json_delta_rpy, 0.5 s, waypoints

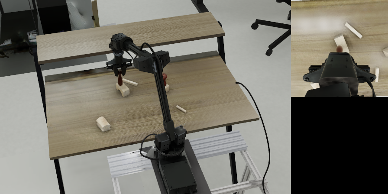R 380 91 112, -2 0 -100, -5 -100 0, 16. Camera -710 262 1053, 69 -18 -70, -25 -97 0

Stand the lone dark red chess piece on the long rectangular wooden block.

{"arm": {"position": {"x": 0.9, "y": -3.2, "z": 2.1}, "rotation": {"roll": -0.1, "pitch": 0.0, "yaw": 0.0}, "grip": 0.00}}
